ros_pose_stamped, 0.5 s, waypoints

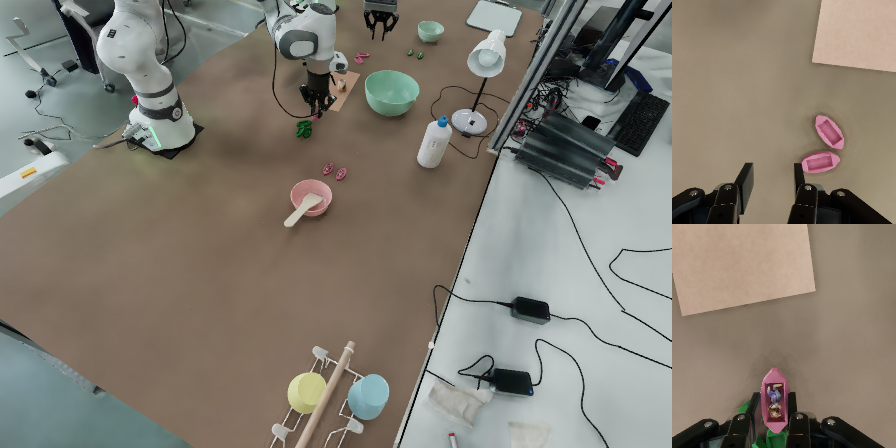R 371 -205 45, -2 -1 -100, 100 -1 -2, 25. L 395 272 112, 2 -2 -100, -97 -26 -1, 37. Camera 861 -1142 883, -21 53 -82, 89 45 6
right_pose: {position: {x: 0.3708, y: -0.2051, z: 0.0451}, orientation: {x: -0.711, y: -0.703, z: 0.008, w: 0.003}}
right_gripper: {position: 0.0251}
left_pose: {position: {x: 0.3948, y: 0.2721, z: 0.1122}, orientation: {x: 0.794, y: -0.608, z: 0.012, w: 0.001}}
left_gripper: {position: 0.0366}

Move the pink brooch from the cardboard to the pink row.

right_pose: {position: {x: 0.4427, y: -0.3572, z: 0.0504}, orientation: {x: -0.702, y: -0.712, z: 0.003, w: 0.003}}
right_gripper: {position: 0.0001}
left_pose: {position: {x: 0.3406, y: 0.2533, z: 0.0757}, orientation: {x: 0.919, y: -0.389, z: 0.055, w: 0.022}}
left_gripper: {position: 0.0365}
